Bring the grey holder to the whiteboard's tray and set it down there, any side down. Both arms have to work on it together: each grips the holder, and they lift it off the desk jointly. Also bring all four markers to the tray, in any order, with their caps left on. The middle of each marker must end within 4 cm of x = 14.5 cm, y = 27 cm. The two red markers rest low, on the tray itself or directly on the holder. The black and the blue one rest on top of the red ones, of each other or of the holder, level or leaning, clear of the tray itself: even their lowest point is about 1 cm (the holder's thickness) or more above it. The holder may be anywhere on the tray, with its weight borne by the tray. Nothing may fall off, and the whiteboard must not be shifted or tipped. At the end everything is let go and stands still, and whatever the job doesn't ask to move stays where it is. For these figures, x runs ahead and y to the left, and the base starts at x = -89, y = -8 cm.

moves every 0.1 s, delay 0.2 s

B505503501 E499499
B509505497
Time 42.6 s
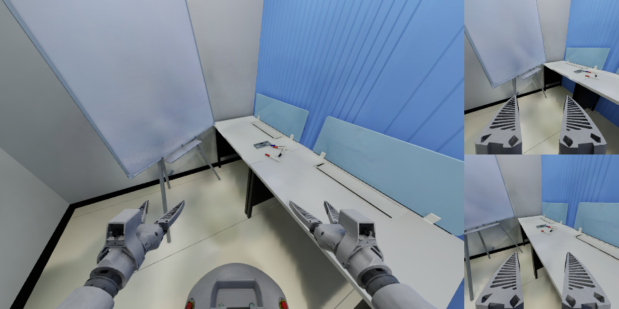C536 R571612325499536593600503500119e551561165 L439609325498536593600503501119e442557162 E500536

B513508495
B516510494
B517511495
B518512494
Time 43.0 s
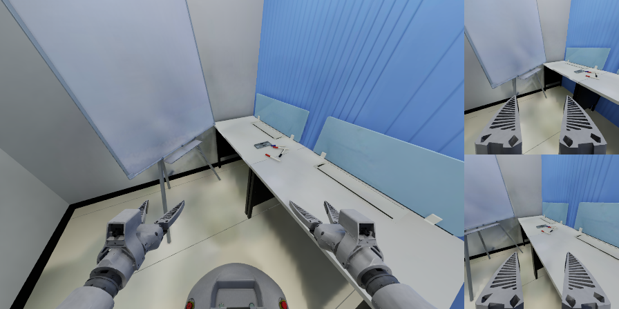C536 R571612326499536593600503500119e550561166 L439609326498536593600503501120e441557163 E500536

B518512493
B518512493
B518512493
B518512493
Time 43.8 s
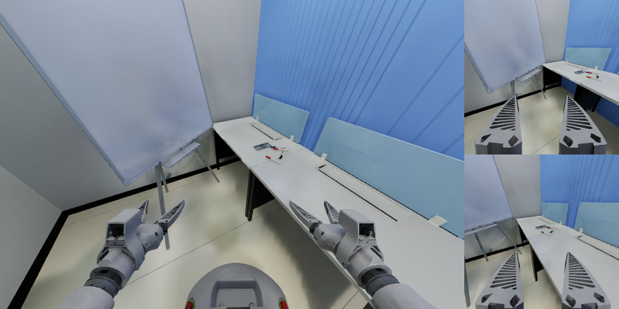C536 R572607328499536593600503500119e551556168 L440604329498536593600503501120e442552165 E500536

B518512493
B518512494
B518512494
B518512494
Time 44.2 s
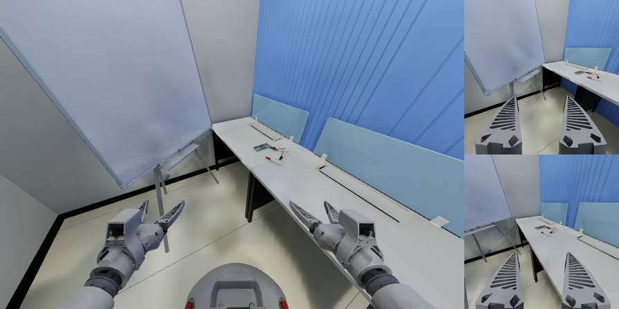C536 R567612327500536593600503499119e545561167 L435610328499536593600503500120e436557164 E500536

B518512493
B518512493
B518512493
B518512493
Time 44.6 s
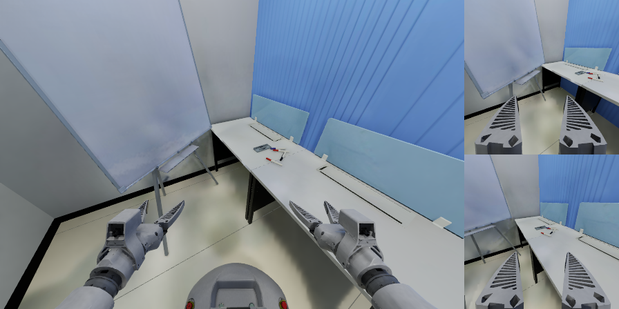C536 R570612328499536593600503500119e551561167 L438609327497536593600503502120e441557163 E500536

B518512493
B518512493
B518511493
B518511493
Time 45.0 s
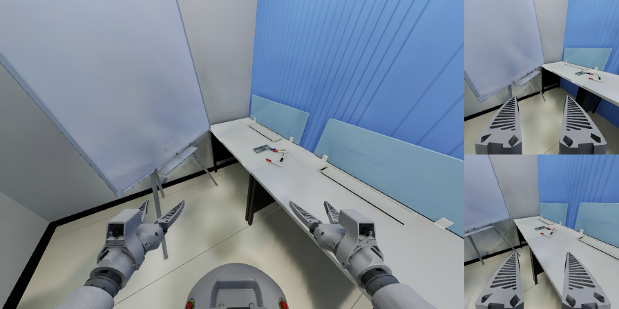C536 R571611327500536593600503499119e549560167 L438609328498536593600503501120e440556164 E500536

B518511493
B518512493
B518512493
B518512493
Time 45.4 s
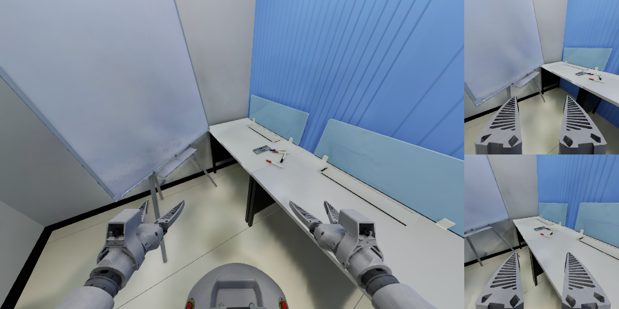C537 R573612324499536593600503500119e553561163 L441609324498536593600503501120e444557160 E500536

B518512494
B518512493
B518512493
B518512493
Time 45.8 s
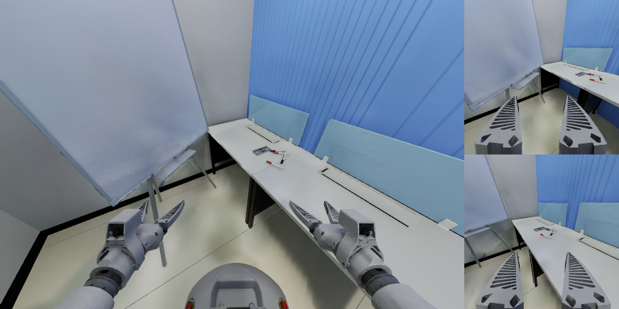C536 R569612325500536593600503499119e547560165 L437609326499536593600503500120e438556163 E500536

B518512493
B518512493
B518512494
B518512494
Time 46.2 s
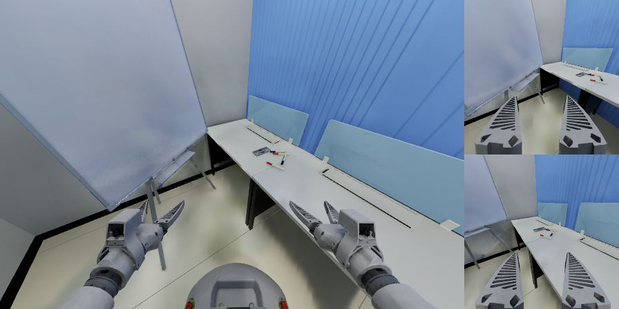C536 R568612326499536593600503500119e547560166 L435609326498536593600503501120e438557163 E500536

B518512493
B518512493
B518512493
B518511493
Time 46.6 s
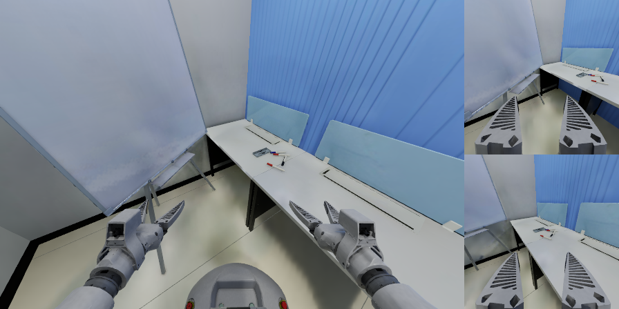C536 R571610328499536593600503500119e551558168 L439607328498536593600503501120e442554164 E500536

B518511493
B518511493
B518512493
B518512494
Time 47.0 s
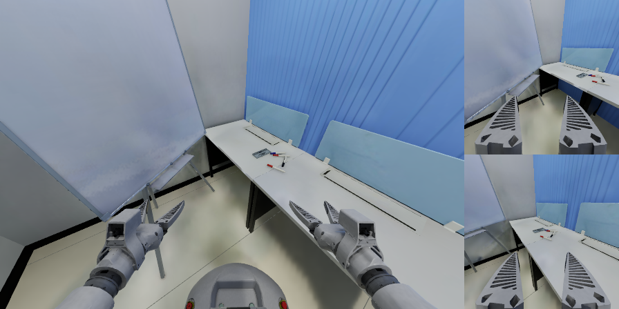C536 R570608329499536593600503500119e550557168 L438606328498536593600503501120e441553165 E500536

B518512494
B518512493
B518512493
B518512493
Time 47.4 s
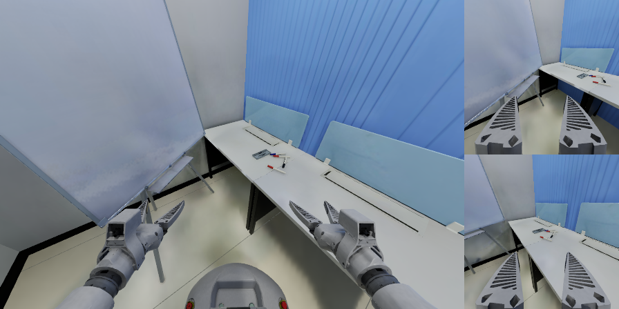C536 R571613328499536593600503500119e550562167 L439610328498536593600503501120e441558164 E500536

B518512493
B518512493
B518512493
B518512493
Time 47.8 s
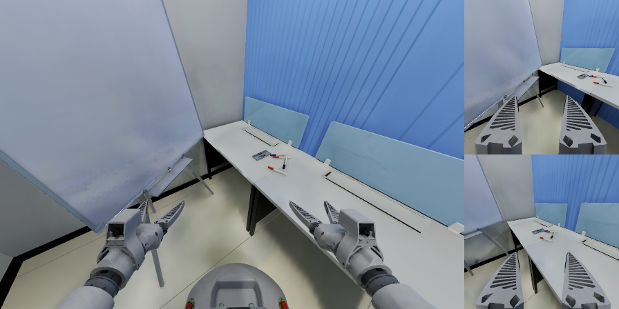C535 R567608326499536593600503500119e546557166 L435606327498536593600503501120e437553163 E500536

B518512493
B518512493
B518512494
B518512494
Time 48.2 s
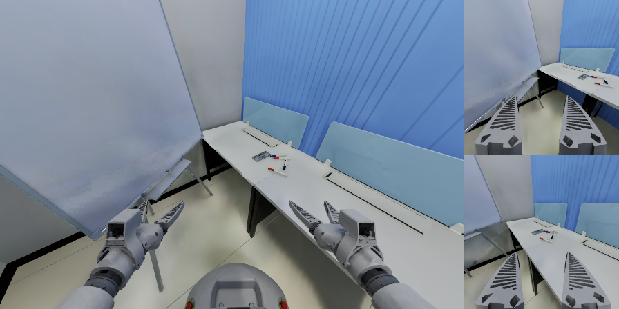C536 R572606328499536593600503500119e551554168 L440603328498536593600503501120e442550165 E500536

B518512493
B518512493
B518512493
B518512493
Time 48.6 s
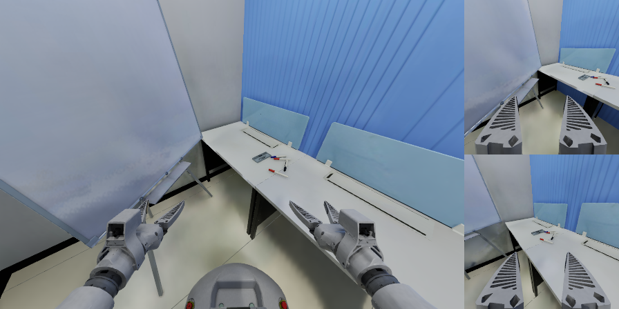C536 R573612324500536593600503499119e552560164 L441609324498536593600503501120e443556161 E500536

B518512493
B517512493
B517512493
B517512494
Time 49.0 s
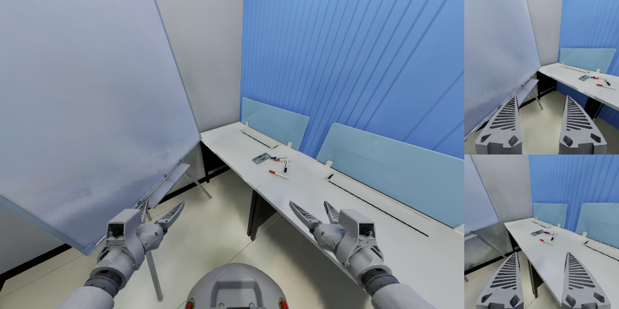C537 R572613327499536593600503500119e551561167 L440610328498536593600503501120e442558164 E500536

B518511494
B518511493
B518512493
B518512493
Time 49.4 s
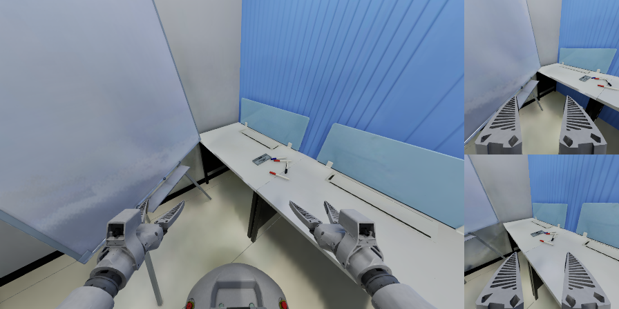C536 R570606327499536593600503500119e549555167 L437604327498536593600503501120e440551164 E500536

B518512493
B518512493
B518512493
B518512493
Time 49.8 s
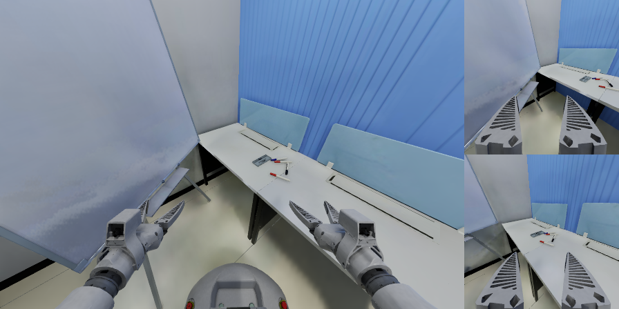C536 R572613324499536593600503500119e551562164 L440611324498536593600503501120e442558161 E500536

B518512494
B518512493
B518512493
B517512493
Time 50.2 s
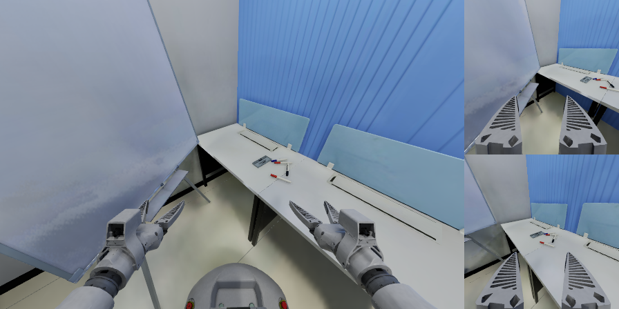C537 R569613326498536593600503501119e550562166 L437610325497536593600503502120e440558162 E500536

B517512493
B517512494
B518512494
B518512493
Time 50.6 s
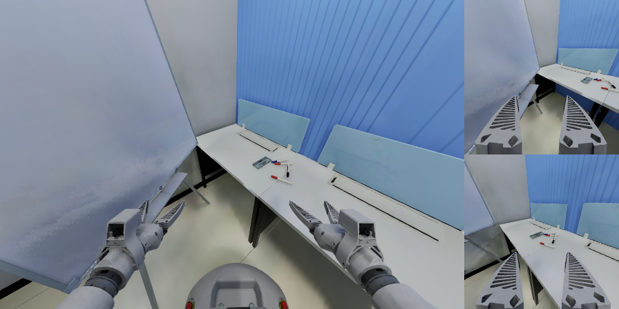C536 R570611328498536593600503501119e550560167 L437609327497536593600503502120e441556163 E500536

B518512493
B518512493
B518512493
B518512493
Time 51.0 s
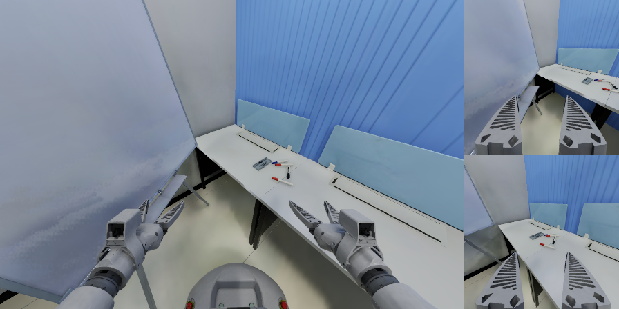C536 R571612326500536593600503499119e549560166 L438609327498536593600503500120e440557163 E500536

B518512493
B518512493
B517512493
B517512493
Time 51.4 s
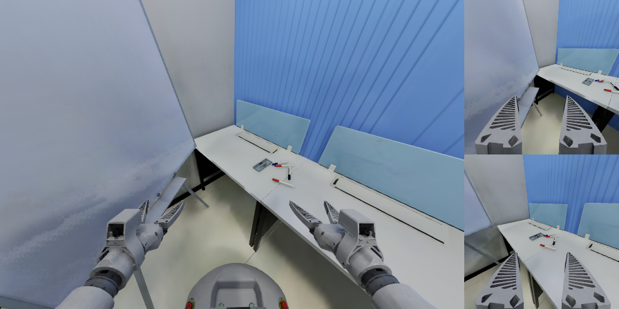C535 R569608329499536593600503500119e549556168 L437605329498536593600503501120e439553165 E500536

B517512494
B518512494
B518512493
B518512493
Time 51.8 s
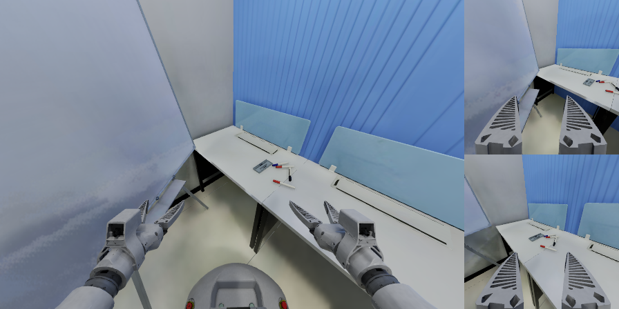C536 R570612332499536593600503500119e550560172 L438609332498536593600503501120e441556168 E500536

B518512493
B518512493
B518512493
B518512493
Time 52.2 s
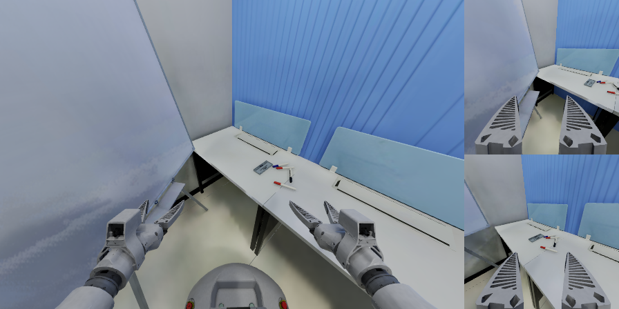C536 R570610326500536593600503499119e548559166 L438608328499536593600503500120e439555165 E500536

B517512493
B517512494
B517512494
B517512493
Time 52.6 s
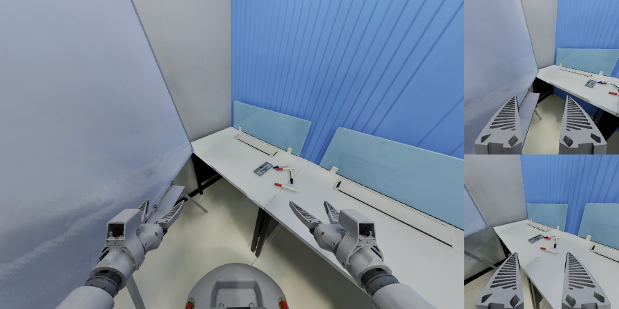C536 R568611328499536593600503500119e548559168 L436608328498536593600503501120e439556165 E500536

B518512493
B518512493
B518512493
B518512494
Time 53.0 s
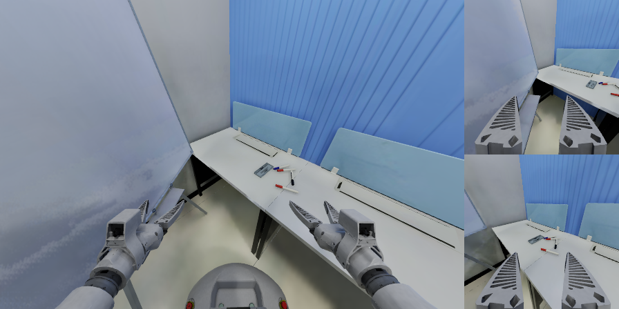C536 R569608328498536593600503502119e551556167 L436605325496536593600503503120e442553162 E500536

B518512493
B518512493
B517512493
B517512493
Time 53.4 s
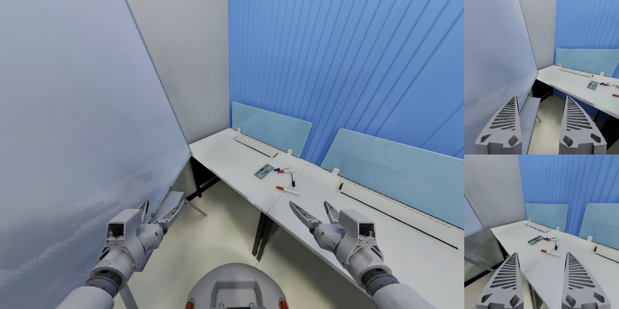C536 R568610325499536593600503500119e547558165 L435607325498536593600503501120e437555162 E500536

B513509495
B509507497
B505504499
hold
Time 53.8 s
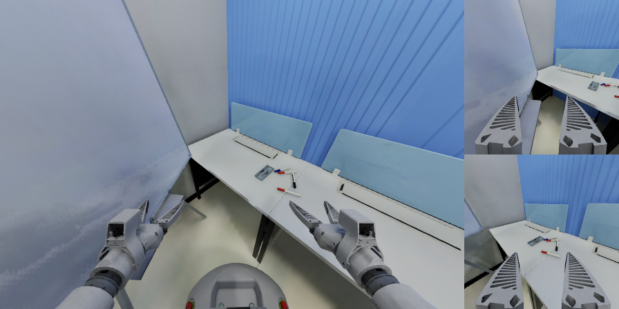C536 R572613325499536593600503500119e551562165 L439611325498536593600503501120e442558162 E500536

hold
hold
R499503511498502500500 L511503510500502500500
R499506521497503501500 L522505520499504500500
R498504527497504501500 L525506526499505500500
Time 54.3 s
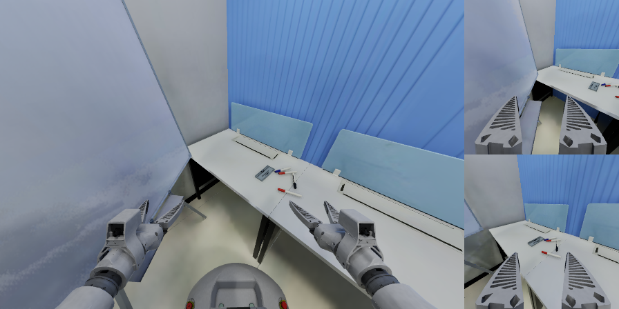C535 R570613326499537593600503500119e550562166 L438609326498536593600503501120e440558162 E500536

R498500519498503500500 L515501518501503501500
R498499519498502500494 L515501517501503501495
R499504523497503501494 L521507521499505500495
R499504528497504501500 L525507526499505500500
